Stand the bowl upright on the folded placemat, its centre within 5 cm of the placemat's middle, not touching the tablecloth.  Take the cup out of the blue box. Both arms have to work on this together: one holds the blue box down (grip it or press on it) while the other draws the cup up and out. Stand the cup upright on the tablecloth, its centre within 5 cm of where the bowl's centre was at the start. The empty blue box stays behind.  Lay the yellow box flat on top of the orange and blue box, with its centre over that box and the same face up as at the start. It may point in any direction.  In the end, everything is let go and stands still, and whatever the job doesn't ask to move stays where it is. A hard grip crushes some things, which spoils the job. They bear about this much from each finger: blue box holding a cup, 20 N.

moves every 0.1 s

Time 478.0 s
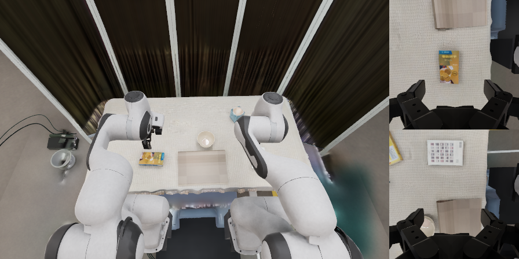C559 R567729369499600502499502400085e568647248 L445732370500600499497499400085e443645252

L511507507499499500500
L521514515499497500500
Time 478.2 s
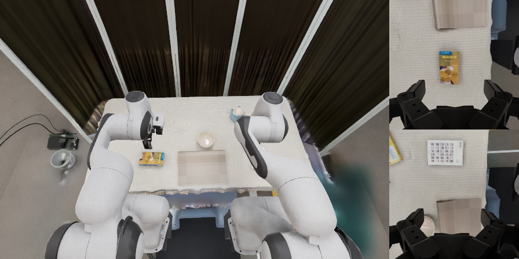C559 R567729369499600502499502400085e568647248 L447733371500600499498499400085e443644255

L538526527498495500491
L545531534497494500491
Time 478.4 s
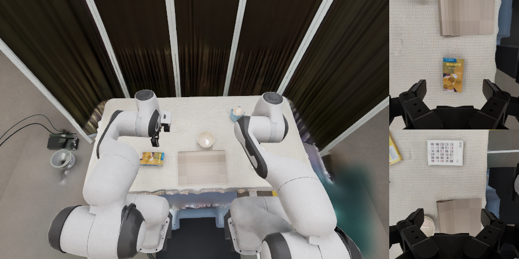C559 R567729369499600502499502400085e568647248 L455739377500600497502497400079e444641265

L550532536497494499487
L549531536497493499493
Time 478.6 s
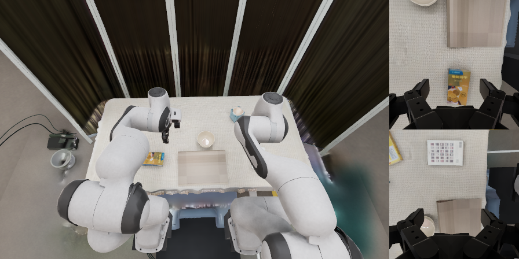C559 R567729369499600502499502400085e568647248 L465746385501600495507495400071e445638278

L548531535497493499490
L548531535497494500494
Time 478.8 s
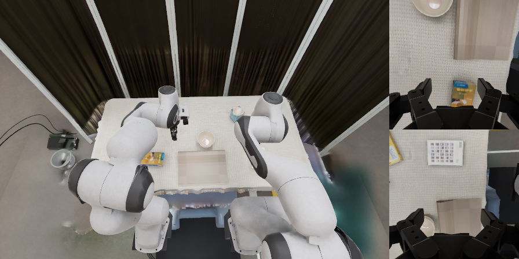C559 R567729369499600502499502400085e568647248 L474752392501600493511493401065e447638292

L549532536497494500490
L548531536497493500493
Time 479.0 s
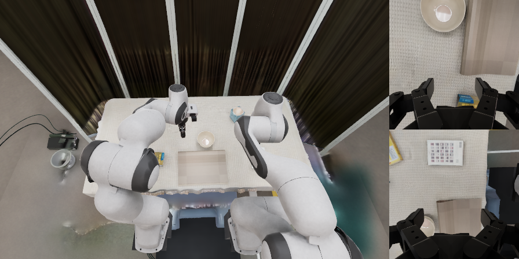C559 R567729369499600502499502400085e568647248 L482757398502600491515491401060e449639302

L547531536498493500490
L548532536498494500494
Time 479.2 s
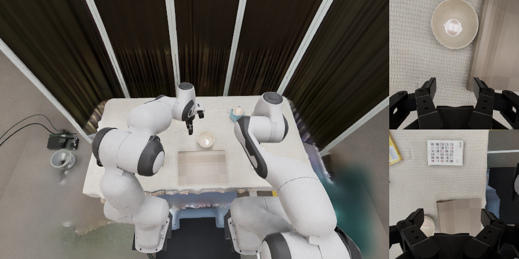C559 R567729369499600502499502400085e568647248 L494766407503599489521489403052e452645318

L547532534497494500490
L546530535497494500494
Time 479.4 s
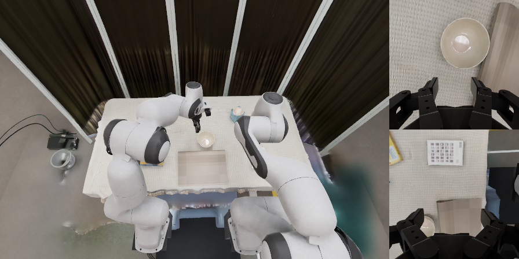C559 R567729369499600502499502400085e568647248 L504773414504599488525487404046e455651329

L533522527498495501493
L523515519498497501500
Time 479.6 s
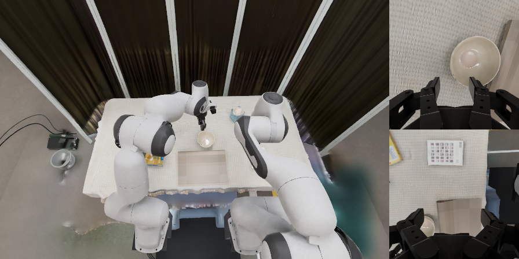C559 R567729369499600502499502400085e568647248 L510777419505599486528486405042e458656336

L508505507
L502501503
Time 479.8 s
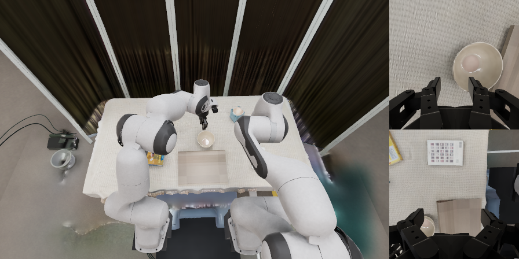C559 R567729369499600502499502400085e568647248 L512778421505599485529485405041e458658338

hold
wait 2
L501511499
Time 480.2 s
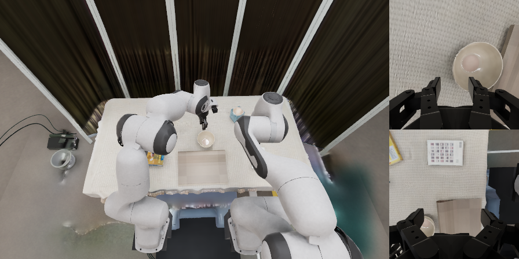C559 R567729369499600502499502400085e568647248 L511778421504599485529485405041e459658338

L503521499
L505535499
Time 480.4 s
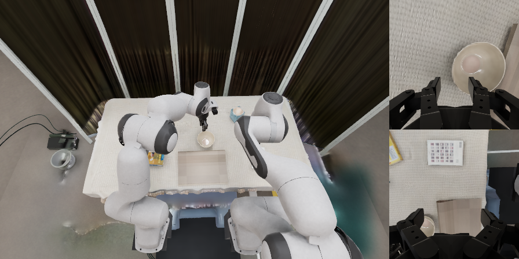C559 R567729369499600502499502400085e568647248 L512783420504599485529484405041e459660340

L505540499
L503532498
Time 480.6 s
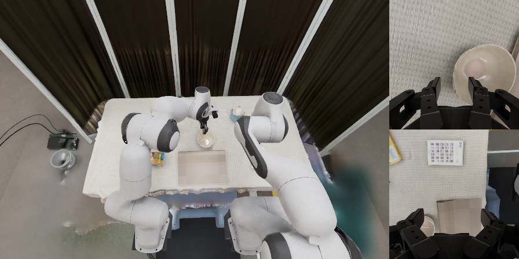C559 R567729369499600502499502400085e568647248 L513791419504599485529484405041e460663343

L502522498
L501508500
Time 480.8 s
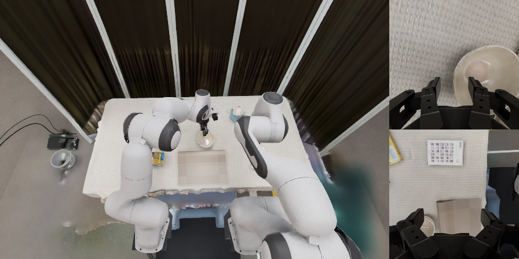C559 R567729369499600502499502400085e568647248 L513795419504599485529484405041e461664344

L500503501
L500501502501500500460
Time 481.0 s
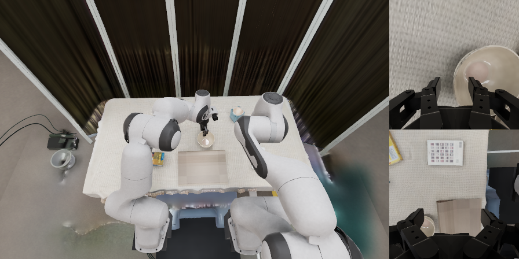C559 R567729369499600502499502400085e568647248 L513795419504599485529485405040e461665344

L500502501501500500460
L501502500500500500462
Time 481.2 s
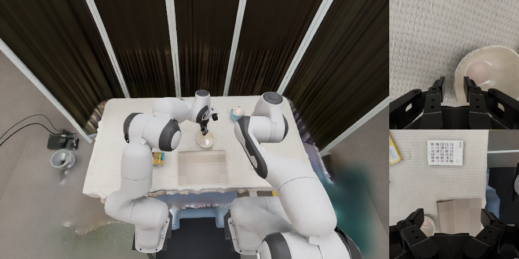C559 R567729369499600502499502400085e568647248 L513795419504599486529485405023e461665344

L500501500500500500472
L501500501500500500481
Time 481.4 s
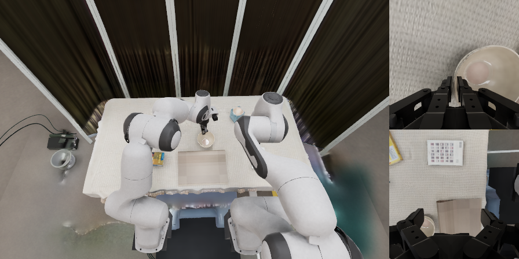C559 R567729369499600502499502400085e568647248 L513795419504599486529485405007e461665344

L501501501500500500490
L500502501500500500494
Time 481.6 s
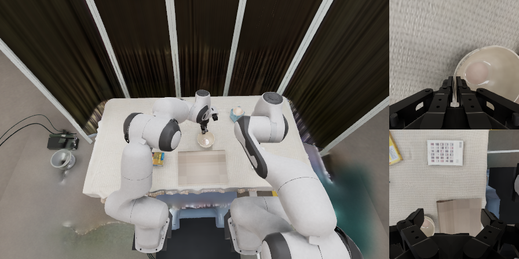C559 R567729369499600502499502400085e568647248 L513795419504599486529485405005e461664344

L500502501500500500494
L500485501500500500494
L500469501
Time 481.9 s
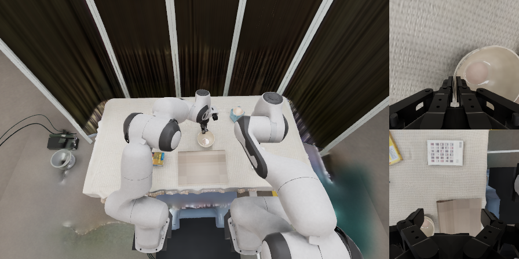C559 R567729369499600502499502400085e568647248 L513793420504599486529486405005e461663343

L500459499
L500460497
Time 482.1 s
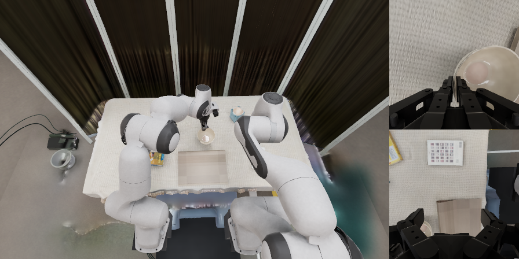C559 R567729369499600502499502400085e568647248 L513784420504599486529486405005e460660340

L500482497
L500496498
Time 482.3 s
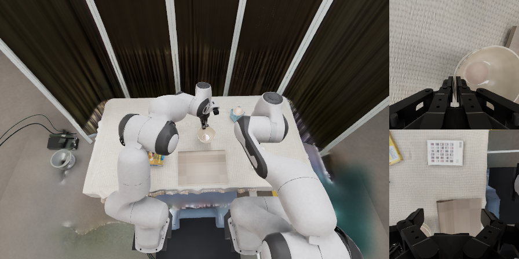C559 R567729369499600502499502400085e568647248 L513781420504599486529486405005e460659338

L500501498
L501499499
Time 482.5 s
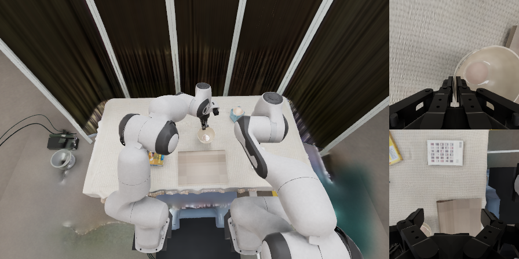C559 R567729369499600502499502400085e568647248 L513782419504599486529485405005e460659339

L500497499
L499498499
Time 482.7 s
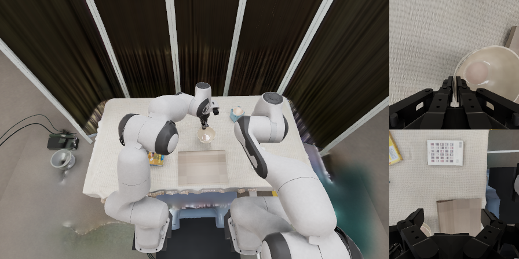C559 R567729369499600502499502400085e568647248 L513781419504599486529485405005e460659339

hold
hold
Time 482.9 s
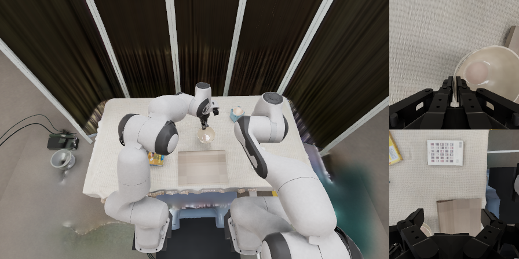C559 R567729369499600502499502400085e568647248 L513781419504599486529485405005e460658338

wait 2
L498500485
L495500470
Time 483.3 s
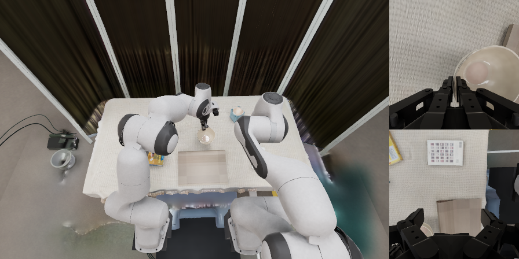C559 R567729369499600502499502400085e568647248 L513781416504599485528484405005e459657336

L491500448
L488499437
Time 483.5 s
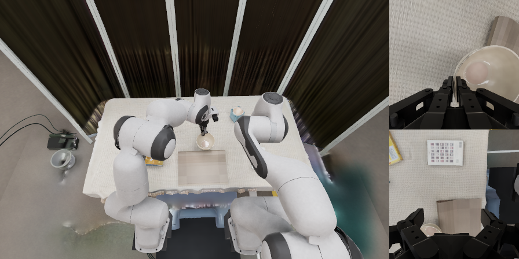C559 R567729369499600502499502400085e568647248 L511781404504599485528484405005e458652330

L487500430
L488500432
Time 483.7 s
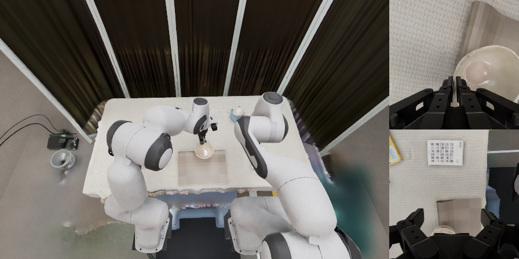C559 R567729369499600502499502400085e568647248 L509781389504599485528484405005e457646320

L489506439
L490512444
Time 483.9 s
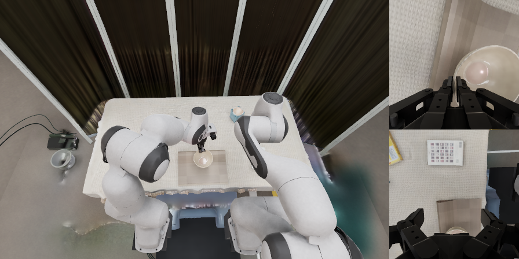C559 R567729369499600502499502400085e568647248 L507782377504599485529485405005e456643312

L495525467
L499534486
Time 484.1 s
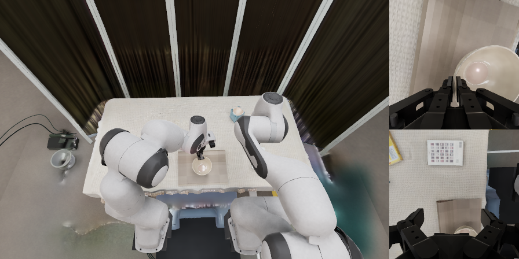C559 R567729369499600502499502400085e568647248 L506787370504599485528485405005e456643311

L502529501
L501520502
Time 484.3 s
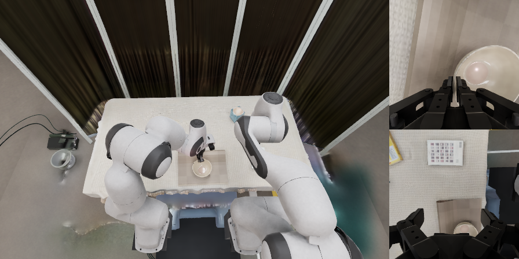C559 R567729369499600502499502400085e568647248 L506794370504599485529484405005e458645317

L501504503
L501501502
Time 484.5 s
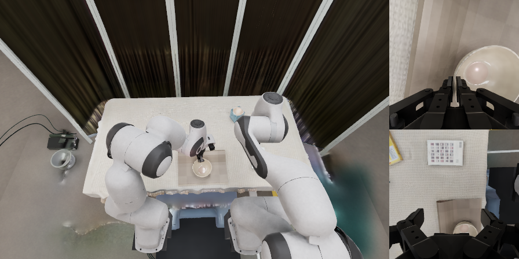C559 R567729369499600502499502400085e568647248 L507794370504599485528485405005e458645317

L501502502501500500526
L501502502501500500526
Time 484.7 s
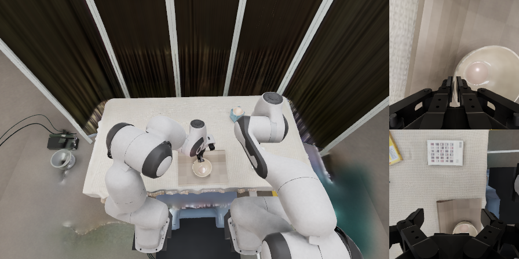C559 R567729369499600502499502400085e568647248 L507794370504599486528485405012e458645317

L500502501500499500524
L500501500500500500515
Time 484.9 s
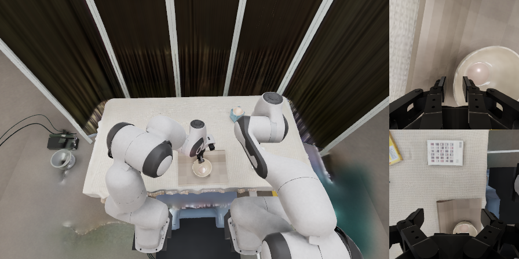C559 R567729369499600502499502400085e568647248 L507795370504599486529485405028e458645318

L500500500500500500506
hold
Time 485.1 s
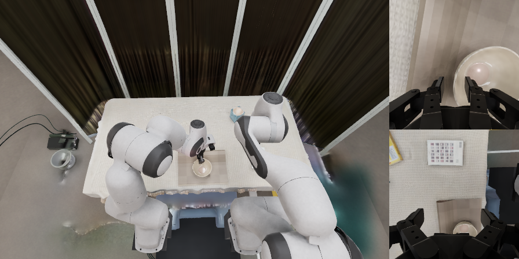C559 R567729369499600502499502400085e568647248 L507795370504599486529485405031e458645318

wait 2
L499486502
L499472504
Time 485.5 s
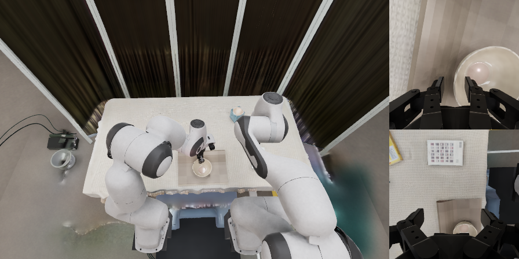C559 R567729369499600502499502400085e568647248 L506792371504599486529486405031e457644315

L504453512
L509447518500500499500
